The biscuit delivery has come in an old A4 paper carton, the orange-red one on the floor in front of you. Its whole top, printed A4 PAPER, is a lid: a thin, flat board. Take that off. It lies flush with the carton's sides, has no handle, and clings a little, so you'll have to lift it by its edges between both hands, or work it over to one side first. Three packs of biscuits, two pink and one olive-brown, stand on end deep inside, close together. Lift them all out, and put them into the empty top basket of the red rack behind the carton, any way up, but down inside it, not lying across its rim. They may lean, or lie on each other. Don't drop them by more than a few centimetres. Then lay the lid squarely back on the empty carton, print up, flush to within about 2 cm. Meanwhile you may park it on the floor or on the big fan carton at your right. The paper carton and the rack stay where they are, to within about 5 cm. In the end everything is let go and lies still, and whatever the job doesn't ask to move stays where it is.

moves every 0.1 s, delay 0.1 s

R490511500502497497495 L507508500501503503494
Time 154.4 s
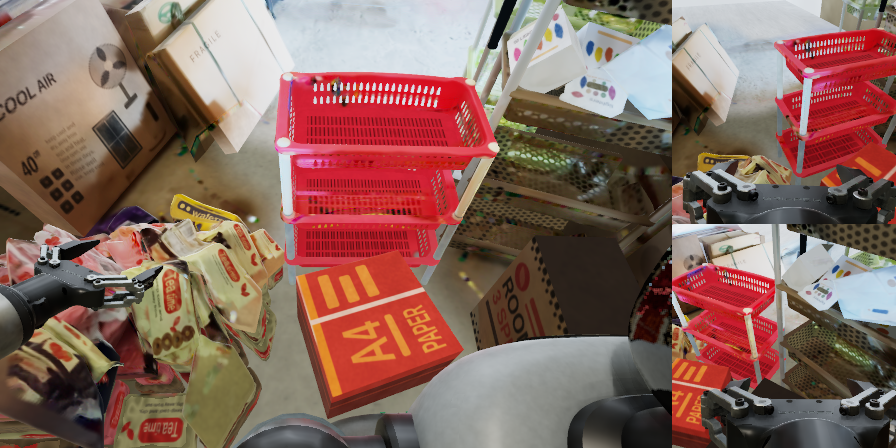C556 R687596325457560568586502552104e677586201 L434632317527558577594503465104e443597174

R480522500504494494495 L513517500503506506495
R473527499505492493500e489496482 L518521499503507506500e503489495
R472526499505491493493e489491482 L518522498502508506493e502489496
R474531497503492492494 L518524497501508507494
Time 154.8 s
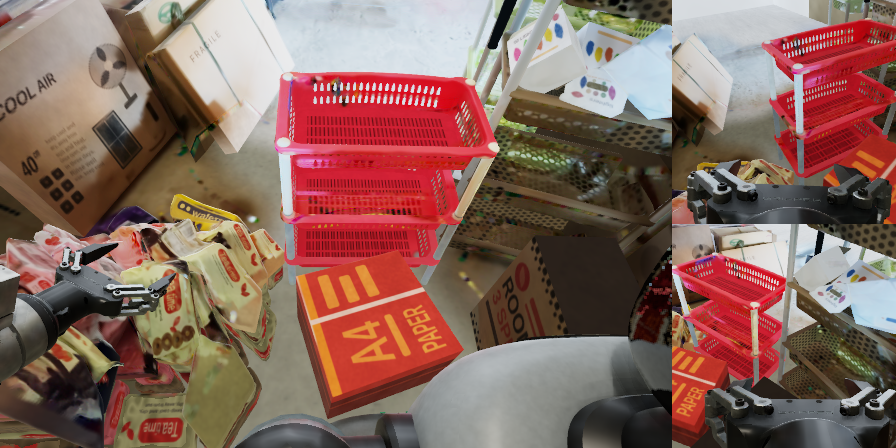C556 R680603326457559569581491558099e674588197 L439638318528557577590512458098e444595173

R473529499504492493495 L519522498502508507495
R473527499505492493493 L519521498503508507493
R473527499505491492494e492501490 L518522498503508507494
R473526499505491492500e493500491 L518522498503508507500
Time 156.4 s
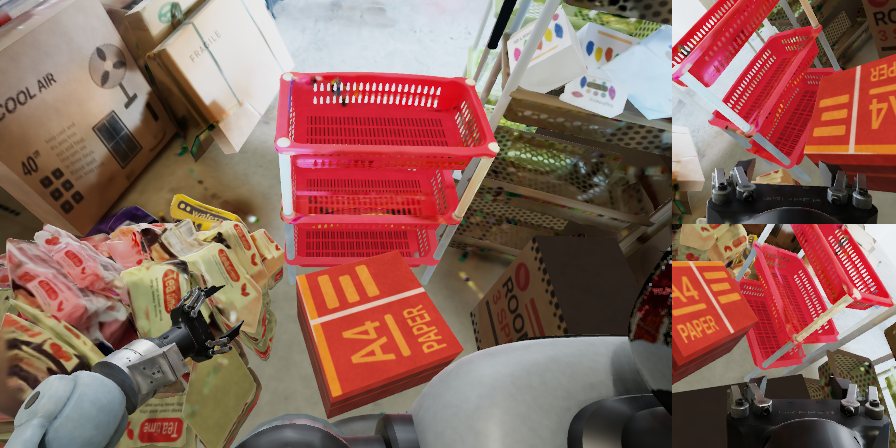C556 R641648325454561565529441576069e666593187 L465672316537558572546556431068e439595177

R471524500506491493493 L519521499503509507493
R471525500506490493494 L519520499503508507494
R472525499505491493500 L518521499503508507500
R472525499505491493494 L518521499503509507493
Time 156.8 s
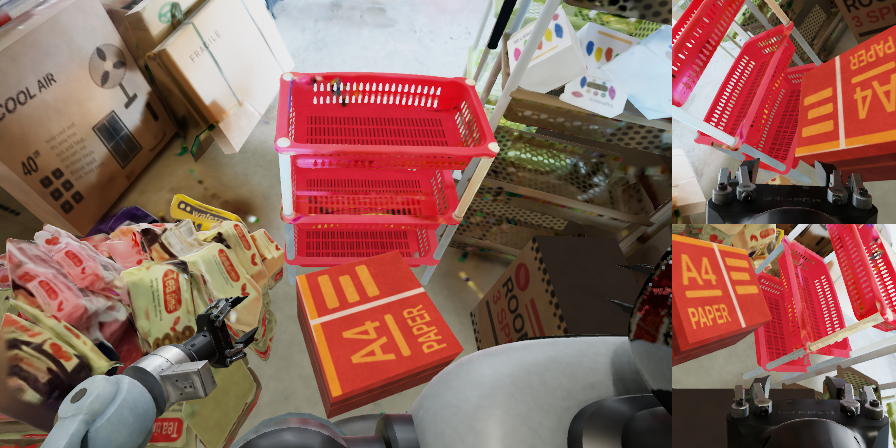C556 R631659325454561564512433573061e667595188 L472680316539559571530564430061e436597180

R471525499505491493494 L518521499503509507494
R472524499505491493500 L518520499503508507500
R472524499505492494495 L517521499502508507494
R473525500505492494500 L516522500502509507495
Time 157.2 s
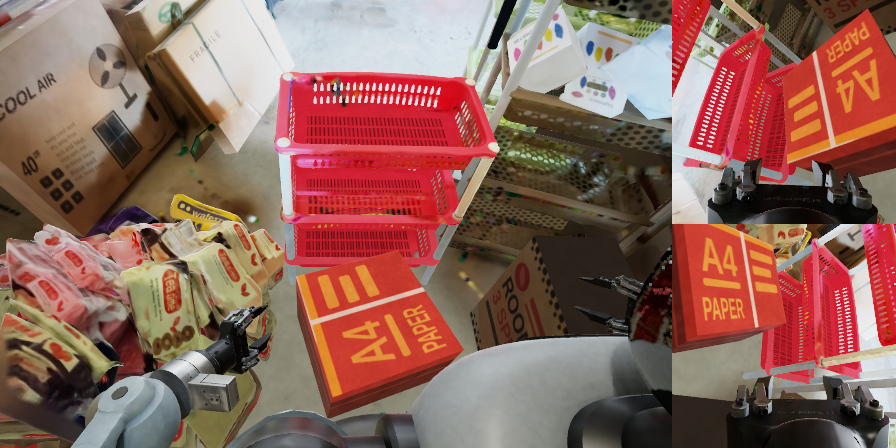C556 R621669325453562563494427568055e669598192 L479689315541560569514570430054e432600185

R473526500505491493493 L515522501501510508492
R473525501505491493495 L514523501500510509495
R474526502504490492493 L513521502500510510492
R475527504504489492495 L512520503500510510494
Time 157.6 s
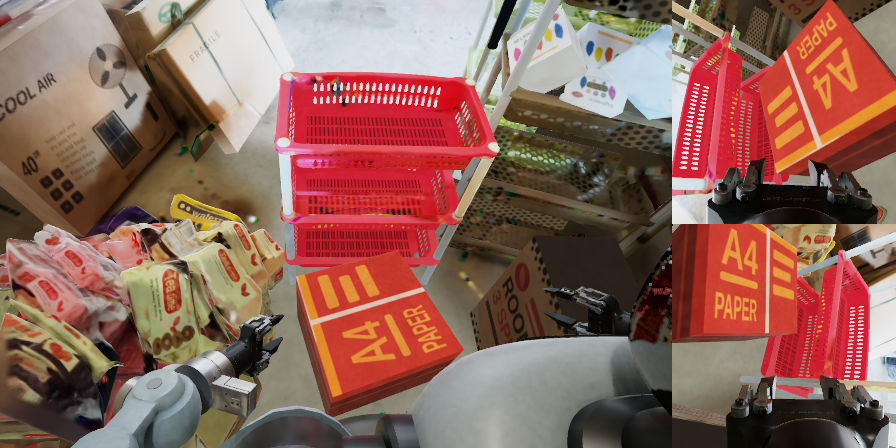C556 R610680326453563561477424561048e673601199 L485698315542565564495572431046e427603194

R477526507504487491492 L510519503499511509492
R478528509503486490494 L509518503498511509495
R480526512502485489492 L506517504498511510493
R481525513502485489495 L507516504499511510495
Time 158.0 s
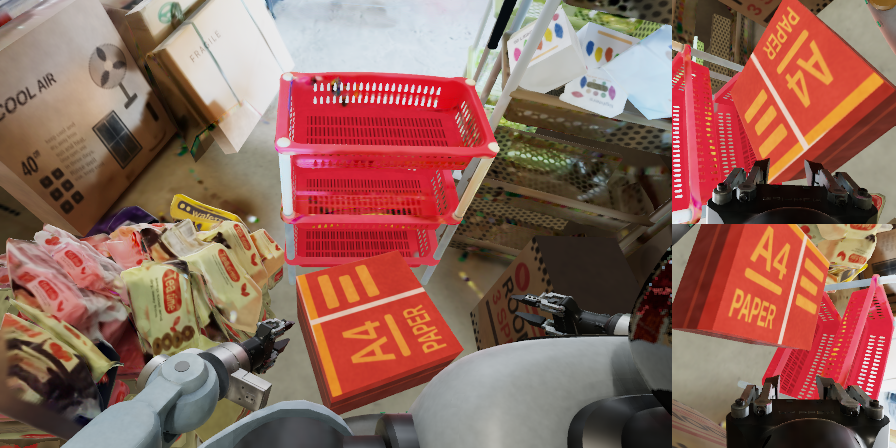C556 R601692328451567555456426551039e680604215 L489706316542572556474568432038e422606204

R484523515502484489493 L505516505498510510493
R485523515502484489495 L505516505497510509495
R488520518502484489492 L504514507498510510493
R487518518501485489495 L504514506498510510495
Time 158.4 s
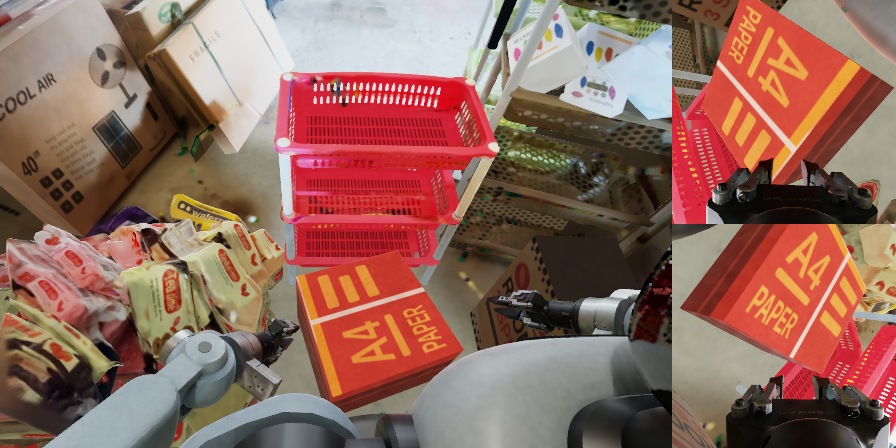C556 R594702333450575544433435536031e682612233 L491713318538579547454561435030e420611213

R489517520501485489493 L506513506497510509493
R488516519501484490495 L504513506497510509495
R490517520501484489493 L504512507498510509493
R489517519501485489495 L503512506497510509495
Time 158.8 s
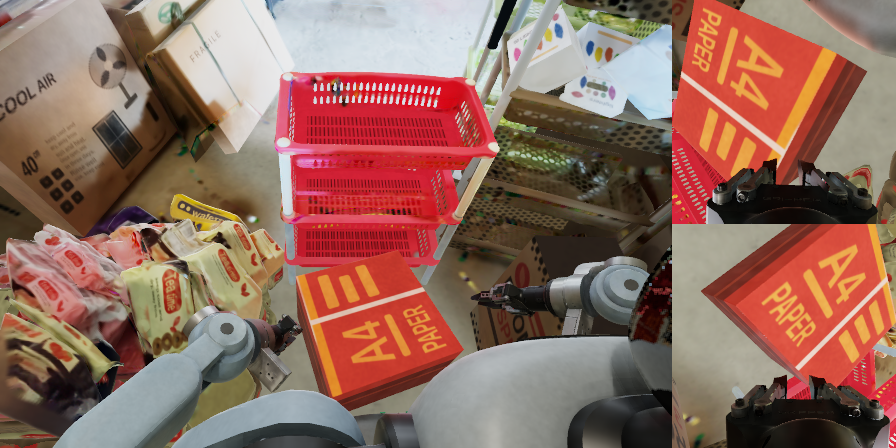C556 R590710339454582533417447517024e677625244 L492718319533586539437550441022e421619220

R489517519501485489493e488512542 L503512506497510509493
R489518518501484489495e490506546 L502512508497510510495
R491518519501484488493 L503512507496510509493
R489518518501484489495 L503511507497510509495
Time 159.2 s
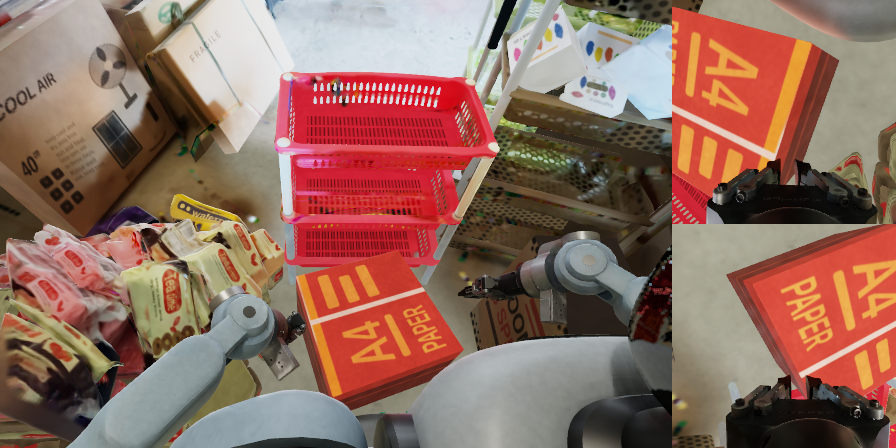C556 R585717346462589524408462496016e671631261 L492724321525592530422537450015e425628228

R489518518501484489494e490487555 L502512507497510510495
R491519518500485488500e491476562 L503513506496510509500
R492518517501486489500 L503511507497509508500
R493515516501487491500 L501510506498507508500
